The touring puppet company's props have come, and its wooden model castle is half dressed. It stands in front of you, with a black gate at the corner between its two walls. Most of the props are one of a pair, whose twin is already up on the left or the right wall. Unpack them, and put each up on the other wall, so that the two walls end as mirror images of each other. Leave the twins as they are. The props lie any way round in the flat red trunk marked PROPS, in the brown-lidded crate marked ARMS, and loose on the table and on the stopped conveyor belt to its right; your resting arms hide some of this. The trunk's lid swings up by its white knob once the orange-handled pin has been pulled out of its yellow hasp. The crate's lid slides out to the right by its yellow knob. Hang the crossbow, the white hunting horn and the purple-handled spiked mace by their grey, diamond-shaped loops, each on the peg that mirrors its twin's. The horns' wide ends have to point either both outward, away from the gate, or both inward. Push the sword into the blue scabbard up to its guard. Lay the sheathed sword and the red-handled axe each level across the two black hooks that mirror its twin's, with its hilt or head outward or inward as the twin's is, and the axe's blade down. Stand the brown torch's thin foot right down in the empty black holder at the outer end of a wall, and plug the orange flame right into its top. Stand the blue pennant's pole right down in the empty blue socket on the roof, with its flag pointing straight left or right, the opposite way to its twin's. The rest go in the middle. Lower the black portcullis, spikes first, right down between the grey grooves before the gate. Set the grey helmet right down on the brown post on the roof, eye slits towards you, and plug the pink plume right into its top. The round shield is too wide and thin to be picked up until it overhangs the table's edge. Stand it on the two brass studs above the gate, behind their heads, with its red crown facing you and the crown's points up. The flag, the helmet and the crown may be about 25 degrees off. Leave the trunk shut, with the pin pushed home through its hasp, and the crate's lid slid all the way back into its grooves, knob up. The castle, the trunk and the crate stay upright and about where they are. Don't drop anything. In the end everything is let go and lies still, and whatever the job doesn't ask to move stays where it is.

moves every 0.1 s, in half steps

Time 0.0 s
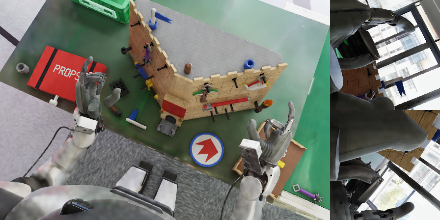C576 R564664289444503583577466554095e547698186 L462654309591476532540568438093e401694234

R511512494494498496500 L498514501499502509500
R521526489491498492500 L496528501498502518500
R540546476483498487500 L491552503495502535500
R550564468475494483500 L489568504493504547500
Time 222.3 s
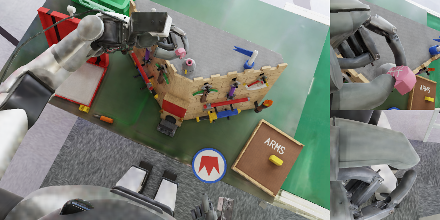C576 R534740233444497583523595519021e542680138 L510647326558531425423491437014e410656304

R503520528498532530500e434516522 L542496492485502492491
R503518522496528527500 L523500494490502497491
R503514522498522524500 L509500495e499486509
R503510520497520522500 Le489482510
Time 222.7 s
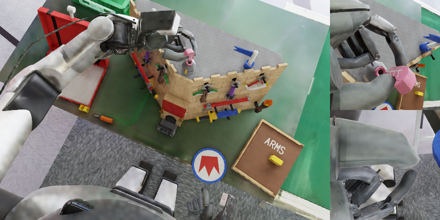C576 R534744237462490592506599513021e533682142 L514647325557525422422489439013e414656304

R502508518498520520500
R503506516499518515500
R503506514498514513500e469504515
R503504509498508507500e478502510
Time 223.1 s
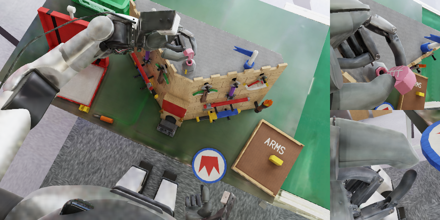C576 R534745239473488596497599512021e527683145 L514647325557526422422489439013e413654304

R502500506
R503500501
hold
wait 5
L503502501501496497491
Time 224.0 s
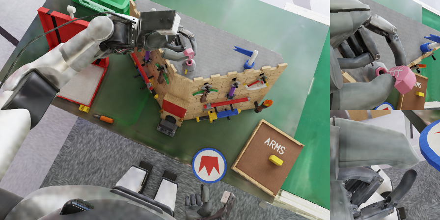C576 R534745239474488596497599511021e526683146 L514647325558526423422489438013e413655304

L503506503503492495491
L501510502503494497491
L500510500
L501508502501498497491
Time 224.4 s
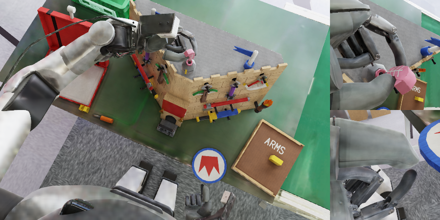C576 R534745240474488596497599511021e526683146 L514649325561526425424492435013e413656304

L501508502
L500510500
L500510500e495496504
L502512499e495494504
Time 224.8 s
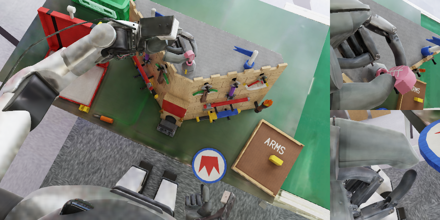C576 R534745240474488596497599511021e526683146 L515650325561525425424493435013e412656304

L501510502
L500508500
L498506501
L498510501
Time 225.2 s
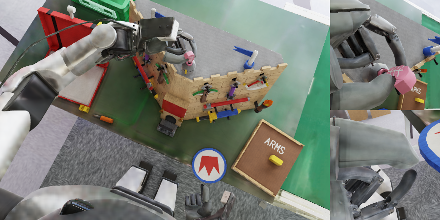C576 R534745240474488596497599511021e526683146 L514651325562525425424493435013e412656304

L501512502
L501512502
L501510497
L501512496
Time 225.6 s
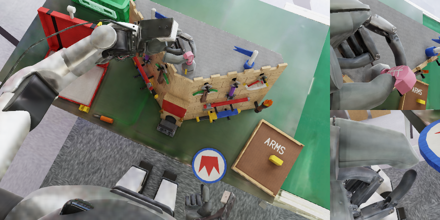C576 R534745240474488596497599511021e526683146 L514653326562526426425493435013e412657303

L501512497
L501512497
L501510497
L501508497
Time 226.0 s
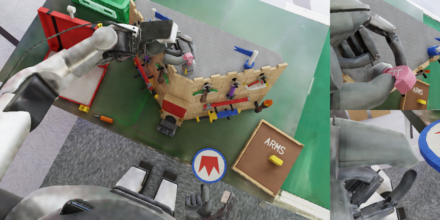C576 R534745240474488596497599511021e526683146 L514654326562525426425493435013e412657303

L503504497
L503504497
L501504497
L502504499
L502504499
L502504499
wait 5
R503498514 L499504498
R503494527 L499504498
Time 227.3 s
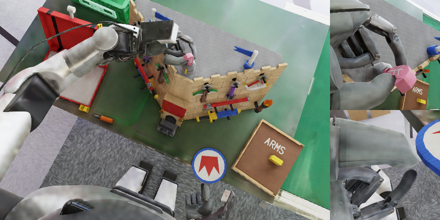C576 R534745241474489596497599511021e526684147 L515655325562525425424493435013e412657303

R501490534504500499500 L500504500500500500523
R497490535 L500504500498500501523
R494496527 L495504497498500501512
R493496522 L494498496
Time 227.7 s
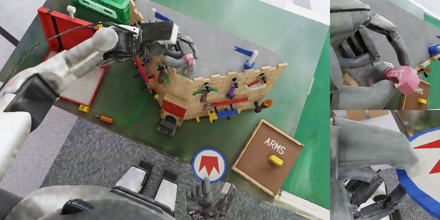C576 R535744247474487596498599513021e526686150 L514655325562525425424492435027e412658303

R492502515499498503491 L483494512
R495506510501498502491 L475490525
R497506503500500500487 L471486533503498501500
R498502501500500500491e489498504 L472484529505498503500
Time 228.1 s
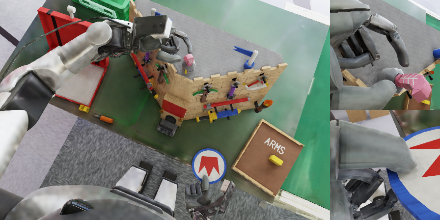C576 R534744249474487596497599513006e526687152 L510654329561527425424492435027e409656304

L467482520509496508500
R497502497 L461484511514494510500
R497504497 L452484508517492513500
R497502497 L440490510518492517500
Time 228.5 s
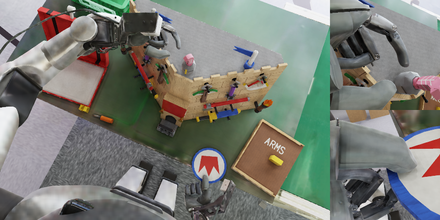C576 R534744250474487596497599513006e525687152 L503653331561538430427491432027e402654305

R502502493500490500498 L422502524522488520500
R505500490500480500498 L407512538525486523500
R512500485499472498498 L401522550524484526505
R514500487500466500498 L403528556522484526505e429460495
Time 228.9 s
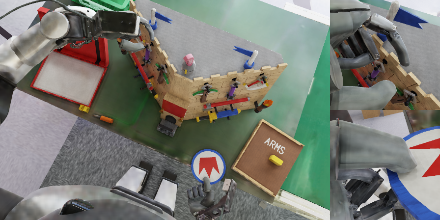C576 R535744247459487590495599512006e533687150 L483657339558561446437491423029e386648305

R517500488500462500498 L404534560520484527505e439460493
R520498489499462498498 L407534563519484525500
R520498489499462498498 L410534564517484526505
R520500491501462497498e606494508 L411536566517484526500
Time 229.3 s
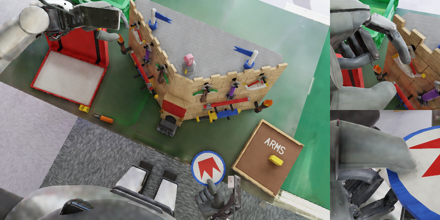C576 R537744245438487578492599510006e547687148 L466664351551576460447491416032e377643303

R520502491501464497498e613490517 L412534566517484526500
R518502492499462498498 L412536566515484526500
R517500494500462500498 L412536566515484526505
R520502495499462498498 L412536566515482526505
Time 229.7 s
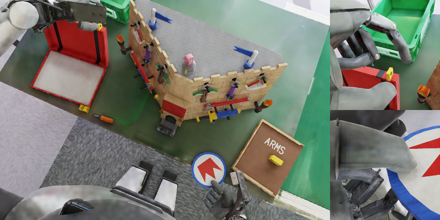C576 R541744244418487555489599508006e568685153 L446673367536591477460493408035e372640302

R520502495499462498498e586480543 L412536564515482526505
R520502497499464498498e586478549 L412536564517482526500
R518502498499470498498 L414536563518482528500
R512500498500478500498 L414538563517482530500
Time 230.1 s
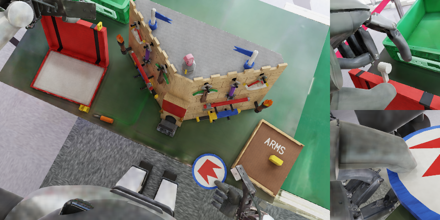C576 R544744243407487534488599505006e581682161 L427681380517598493474498403038e372639302

R506502498500490500498 L429532553513484527500
R504502499e531484517 L445530542511486521500
Re536482518 L463522529510490516500
R504500499 L477518518506494513500
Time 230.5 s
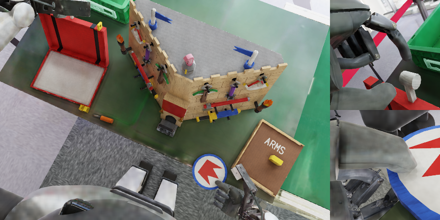C576 R545744243406487532488599505006e586680164 L415687389502600502483503401038e374640303

L494510508502498506500
hold
hold
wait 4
R500502500501500497498 L502510499
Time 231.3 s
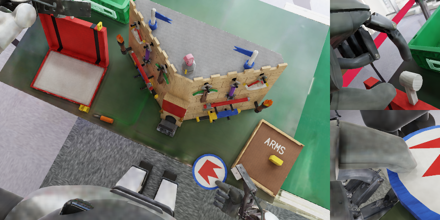C576 R545744243406488532489599505006e586679165 L415688389501600503484503401038e375640303

R501504502503500495498 L503520501
R501506502503500495498 L503530501502500499500
R501504502503500497498e518492515 L503532501
R499504503502500499519e521490518 L502530499
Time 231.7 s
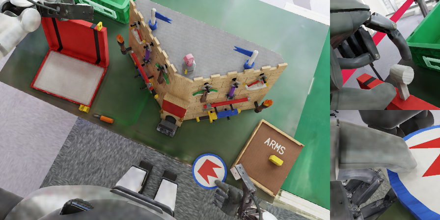C576 R545745244406489532491599507007e587679166 L416693390502600504484504401038e376642303

R504502501501498497519 L500524500
R504498499499500498511 L494508489504504501495
R507496496 L490494478508506499495
R503498497 L480486465514508497500e442510465
